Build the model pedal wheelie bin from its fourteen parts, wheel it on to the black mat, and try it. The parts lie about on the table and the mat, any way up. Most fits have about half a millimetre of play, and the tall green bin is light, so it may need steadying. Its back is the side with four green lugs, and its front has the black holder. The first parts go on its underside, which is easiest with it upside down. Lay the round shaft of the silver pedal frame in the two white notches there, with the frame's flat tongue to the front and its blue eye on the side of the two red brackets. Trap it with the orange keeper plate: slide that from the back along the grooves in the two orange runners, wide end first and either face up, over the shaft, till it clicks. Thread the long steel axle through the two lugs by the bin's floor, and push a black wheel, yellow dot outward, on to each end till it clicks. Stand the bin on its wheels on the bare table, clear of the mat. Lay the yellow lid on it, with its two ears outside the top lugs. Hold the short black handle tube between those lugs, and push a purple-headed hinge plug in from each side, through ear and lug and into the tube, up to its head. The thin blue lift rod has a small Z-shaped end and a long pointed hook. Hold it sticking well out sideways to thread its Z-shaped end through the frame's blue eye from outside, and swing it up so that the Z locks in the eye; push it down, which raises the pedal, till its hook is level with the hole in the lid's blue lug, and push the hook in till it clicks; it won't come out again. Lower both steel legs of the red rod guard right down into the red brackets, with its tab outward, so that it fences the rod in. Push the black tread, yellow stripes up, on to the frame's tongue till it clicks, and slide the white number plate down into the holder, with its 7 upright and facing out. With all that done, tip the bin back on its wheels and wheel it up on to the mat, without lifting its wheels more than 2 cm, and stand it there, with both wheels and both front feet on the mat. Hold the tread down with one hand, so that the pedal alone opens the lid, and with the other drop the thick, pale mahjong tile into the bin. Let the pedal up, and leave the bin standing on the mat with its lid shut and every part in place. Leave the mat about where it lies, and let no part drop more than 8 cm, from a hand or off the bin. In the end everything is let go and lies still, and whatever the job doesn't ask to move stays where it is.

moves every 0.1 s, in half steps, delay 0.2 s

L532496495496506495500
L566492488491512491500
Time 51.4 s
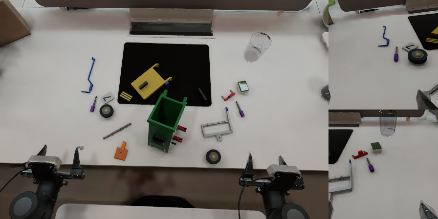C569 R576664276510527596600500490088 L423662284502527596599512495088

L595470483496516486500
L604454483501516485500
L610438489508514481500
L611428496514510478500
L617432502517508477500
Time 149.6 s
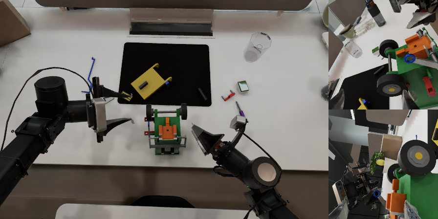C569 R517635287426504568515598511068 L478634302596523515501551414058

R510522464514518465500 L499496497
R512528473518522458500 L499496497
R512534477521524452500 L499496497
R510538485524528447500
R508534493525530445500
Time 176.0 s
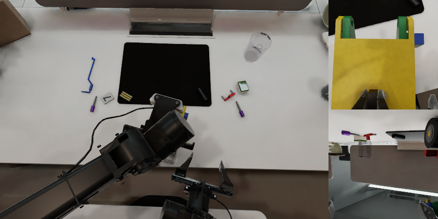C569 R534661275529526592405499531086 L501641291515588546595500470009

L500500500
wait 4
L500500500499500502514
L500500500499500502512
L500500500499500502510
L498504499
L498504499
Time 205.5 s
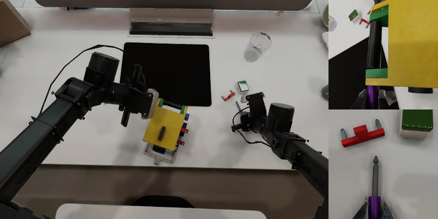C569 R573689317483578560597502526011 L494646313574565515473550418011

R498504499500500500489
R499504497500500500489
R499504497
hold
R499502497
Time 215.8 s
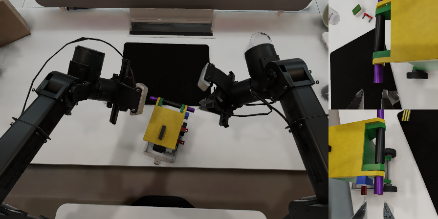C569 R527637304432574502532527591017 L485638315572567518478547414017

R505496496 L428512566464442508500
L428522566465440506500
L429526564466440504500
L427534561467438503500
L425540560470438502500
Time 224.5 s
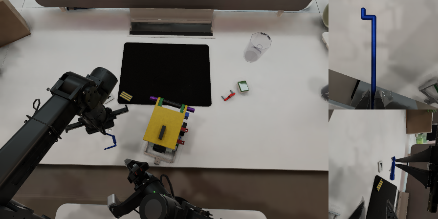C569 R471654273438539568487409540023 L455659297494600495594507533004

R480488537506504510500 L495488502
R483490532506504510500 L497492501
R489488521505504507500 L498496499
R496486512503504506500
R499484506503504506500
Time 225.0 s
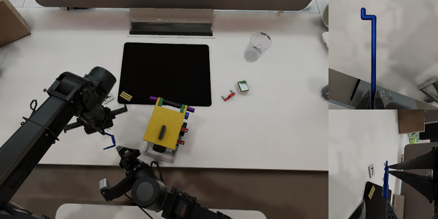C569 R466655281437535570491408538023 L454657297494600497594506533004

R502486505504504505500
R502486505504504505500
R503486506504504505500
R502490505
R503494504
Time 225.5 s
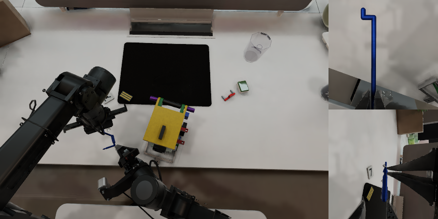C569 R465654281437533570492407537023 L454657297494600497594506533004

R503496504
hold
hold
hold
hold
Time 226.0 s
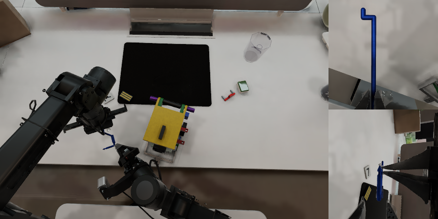C569 R466653282437532571493407536023 L454657297494600497594506533004

R493502510499500502500
R486504518497502501500
R482506517
R484510514
R485512510
R488512510
R489510508
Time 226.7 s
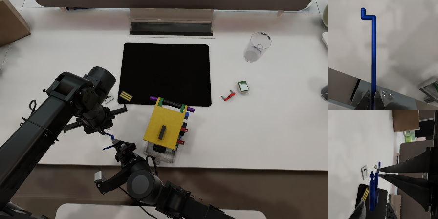C569 R463653285438532572494407536023 L454657297494600497594506533004

R489510508
R486508509
R490506506500498500477
R493506501498498499477
R496502500500498500488
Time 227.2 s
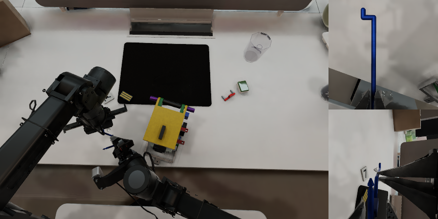C569 R461655288439532572494407537012 L454657297494600497594506534004

R496502500500498500493
R496500500499498502493
R496500500500498500493
hold
hold
hold
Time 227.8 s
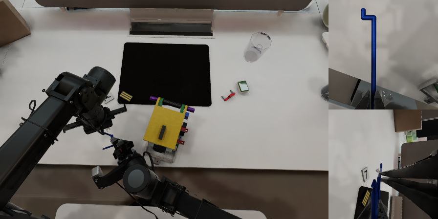C569 R461655288438532572494407537007 L454657298494600497594507534004

hold
L503500499498500499514
L503500499500500500512
L502500501500500500509
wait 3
L499478502
L501456503
R504480484496500503493 L497438505502506496500
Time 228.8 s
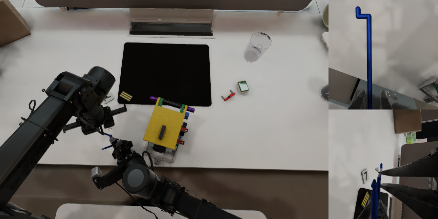C569 R460655287437532571494407537008 L454656298495600497594506534015

R506456467494500503493 L494436506503512495500
R520418442491498504493 L486434518509530487500
R531398430490496506492 L475432530515546481500
R549392426489494503493 L474432536520556479513
R560400430488494501492 L479434534525562479513
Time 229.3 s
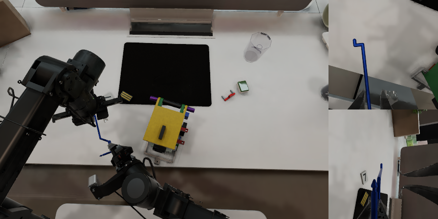C569 R463642278435534568495409540008 L453641302503600504598497521015

R577418441488496496492 L487442534527564483508
R586428451491496495492 L488448535528564486500
R590444464493496492492 L495456536529566488500
R589450469496494491492 L501466537529566488500
R602460475497496489492 L508478536528566490500
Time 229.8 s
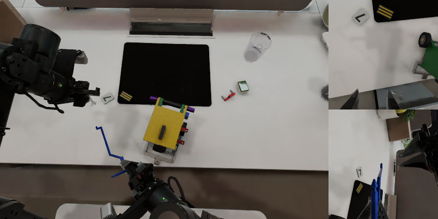C569 R480620265432537564494411545008 L448627310521596519595484474027

R613464479499496486492 L513480539530564491500
R626472481501496482492 L521486541530564491500
R634480483501494478492 L526492541531566489500
R638496483503494472492 L534500539531566489500
R638508483504494468492 L539504537532564487500
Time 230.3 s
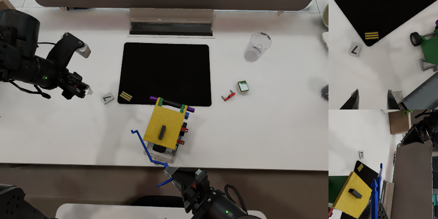C569 R508609261434543562486412545008 L450624318538590523571488431027

R632528498501492464492 L552510535532564487500
R624538514499490463493 L558514531534564487500
R600552547495488479493 L566520524534564487500
R580554570490486497493 L577522517534564484500
R571558583488488518493 L586528505532562483500
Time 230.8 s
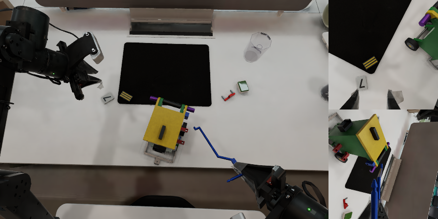C569 R541613266446555564469416545008 L459628324554582520531502405027

R570560581487492534493 L593530495533562481500
R565568569483498548493 L596530481533560481500
R561572560480502555493 L597528471533558481500
R545576540473506558493 L584520466527548483500
R529578527469506558493 L571506465526538482500
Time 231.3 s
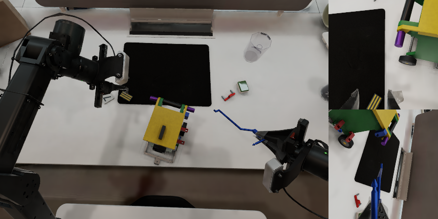C569 R559630285433549556491420559008 L478640321568573506488520403027

R508574511463504557493 L553498469519528485500
R496574503458504557493 L538496475516520488500
R481570490456504553493 L524490485510512490500
R473568483452504551493 L513486493506508492500
R466556479455502546493 L508484498504504493500
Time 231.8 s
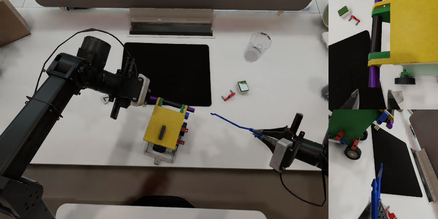C569 R562650288420535548523445580008 L489644314573568500471532410027

R464544478459500539493 L506486497504504493500
R467532478464498533492 L506488497501504494500
R470526479466498529492 L506488497501504494500
R471522478470498527492 L504490497
R471518478472498523492 L501494498
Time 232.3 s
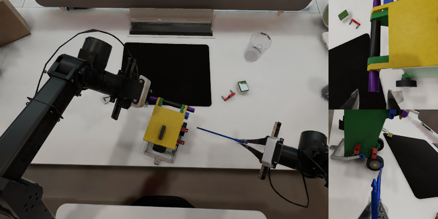C569 R555662284412529538532477592008 L489642314574567500470534411027

R469518477473498522492 L501496498
R468516479471500521492
R465512488480500516492
R463506501489500512493
R478498504495502509493
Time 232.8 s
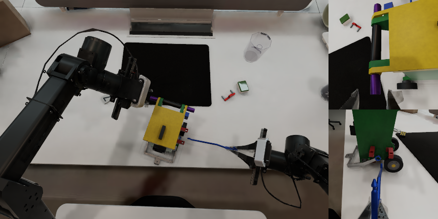C569 R548668279409526531532499595008 L490642314575566499470534411027

R491492504495502509493
R496490498495500509492
R497490494495500509492
R495492493497500510492
R497492494498500508492
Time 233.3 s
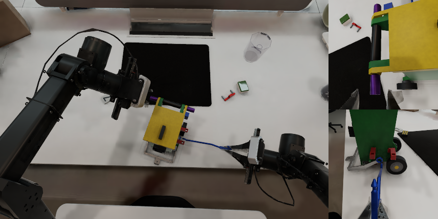C569 R546669280408526531532500595008 L490642314575566499470534411027

R497494496
R499496497
hold
hold
hold
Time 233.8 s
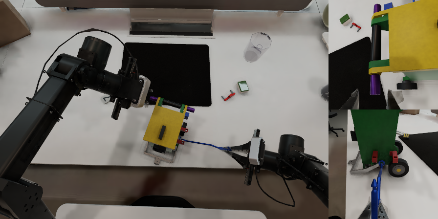C569 R545668279408523531532503595008 L490642314575566499470534411027

hold
L508508502
L514516503
L516520504500498500500
L516522504
L513520505
L512518504
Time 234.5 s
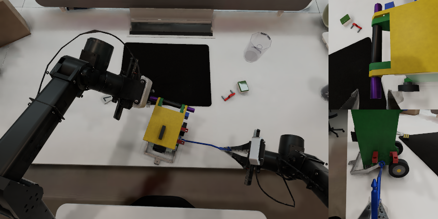C569 R545667279408523531532502595008 L492643314576565500470534411027

L512522504
L513522505
L511520506
L504518505500496504473
L500514504500496504473
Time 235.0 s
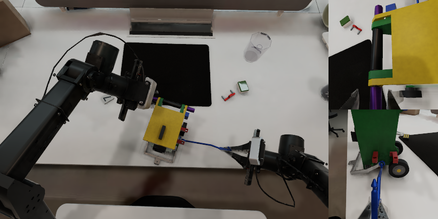C569 R545667279408523531532502595008 L494645314576565500470535411027

L500512504500498504485
L500510504501498503489
L498510504501498503489
L498510504501498503489
L497508501
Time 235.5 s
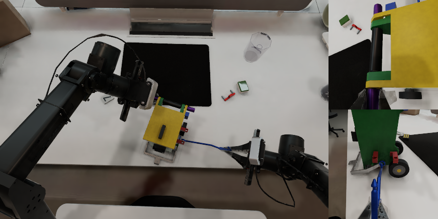C569 R545667279408523531532502595008 L495646314576565501471535411012

L497508501
L497508501
L497508501
L497508501
L497506501
L497506501
L497506501
L497506501
L497506501
L497506501
L497504501
L497504501
L497504501
L497504501
L497504501
L497504501
L497504501
hold
R499504502499502502492
R499508502
R499506502498502499493
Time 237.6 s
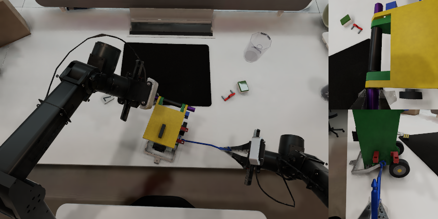C569 R545668279408523531532502595008 L495646314576565501471535411012

R499504502
R497504501
R496504500
R495504502
R495502502
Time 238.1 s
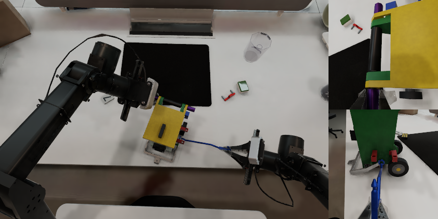C569 R545669280408522532533503594008 L495646314576565501471535411012

R494504503
R495504502
R491504504
R488504505
R493504505
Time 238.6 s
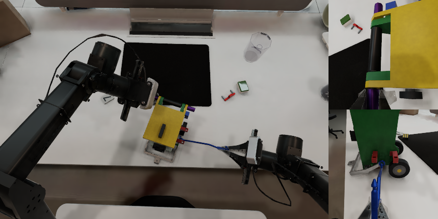C569 R544669280408522531533504594008 L495646314576565501471535411012

R498504504
R502506501
R502506501
R502504501
R501504503
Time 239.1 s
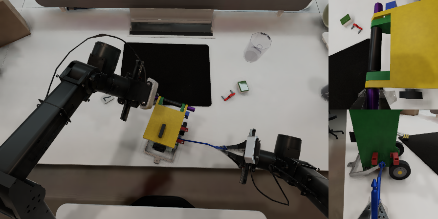C569 R543669280408522531533504594008 L495646314576565501471535411012

R501504503
hold
hold
hold
hold
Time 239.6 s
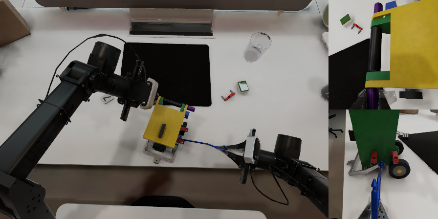C569 R543669281408523532533503594008 L495646314576565501471535411012

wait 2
R492480502494502486492
R484460505487502470492
R477452508482502461493
R477460506479502459493
R472462505479502459493
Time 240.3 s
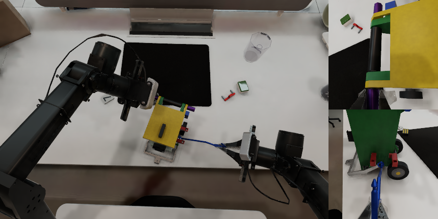C569 R540663282413539530533501594008 L495646314576565501471535411012

R471462507480504457492
R468466508480504457493
R468470510480504457493
R465474511480504457493
R464476512480504457493
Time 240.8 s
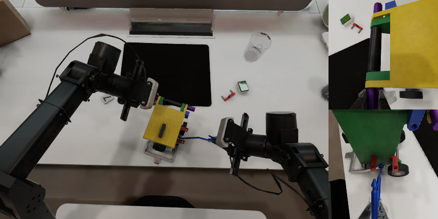C569 R532654284432569523533501594008 L495646314576565501471535411012

R473486508484504466493
R485494503488504476493
R492498502491504484492
R491496504493502487492
R489496503495502488492
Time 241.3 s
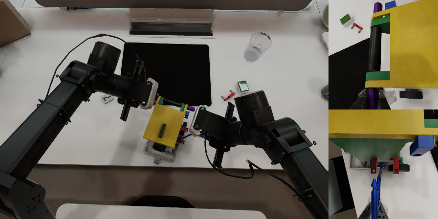C569 R526650286451586516535503594008 L495646314576565501471535411012

R489494503495500488492
R489494503495500488492
R496498503497500494492
hold
hold
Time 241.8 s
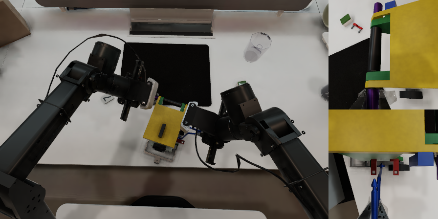C569 R524649287458590513535503594008 L495646314576565501471535411012

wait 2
R502504505496500500492
R501508512492500502492
R501510514489500503492
R502510513488500505492
R502510513488498505492
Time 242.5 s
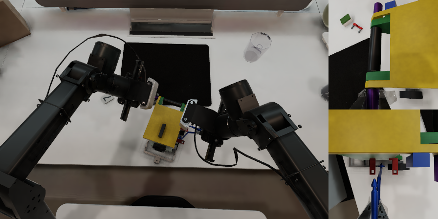C569 R524651289458590510536507593008 L495646314576565501471535411012

R503512511490498506492
R502514510490498506492
R502514510490498506492
R499508506493498505492
R500506504494498503492
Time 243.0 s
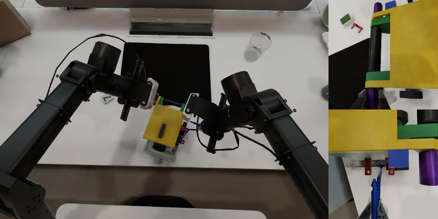C569 R525654292455589502536516592008 L495646314576565501471535411012

R500506504494498503492
R500508504493498505492
R500508504493498505492
R501508507493498505492
R500508504494498503492
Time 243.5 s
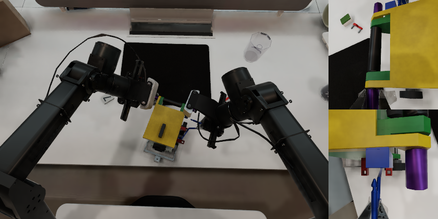C569 R526656294454589498536521591008 L495646314576565501471535411012

R499504502495498504492
hold
hold
R496498498
R496498498
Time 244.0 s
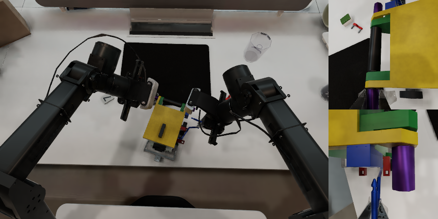C569 R526657295452588495535524590008 L495646314576565501471535411012

hold
hold
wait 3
R499498502497498489492
R501496503493496480492
R502500501494496481492
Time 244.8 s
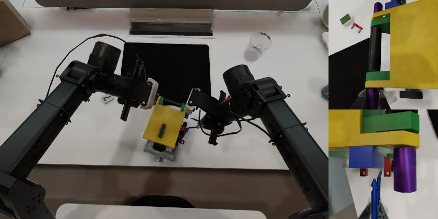C569 R526656295452588494534525590008 L495646314576565501471535411012

R508504498497500489493
R507504499499502493492
R507504499499502493492
R504504500499502493492
R504506502
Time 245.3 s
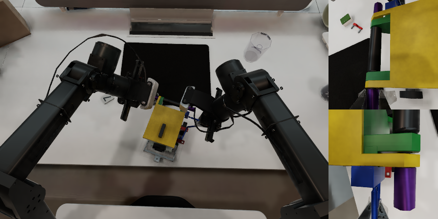C569 R524655296458590491534525591008 L495646314576565501471535411012

R502506501
R502504501
R501502503
R498502504
R498502504
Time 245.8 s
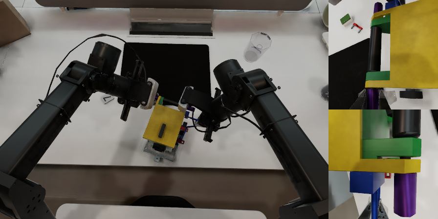C569 R524656296459591491534525591008 L495646314576565501471535411012

hold
R502504501
R503504499
R503504499
R504504500
R504504502
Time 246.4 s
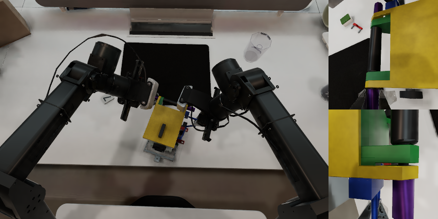C569 R523656296459591491535525591008 L495646314576565501471535411012

R504504502
R504502502
R502502501
R502502501
R502502501
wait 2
R499502502
R495500502497500496492 L501502498
R492498502497498494492 L504502497
R489498503497498494492 L504502497
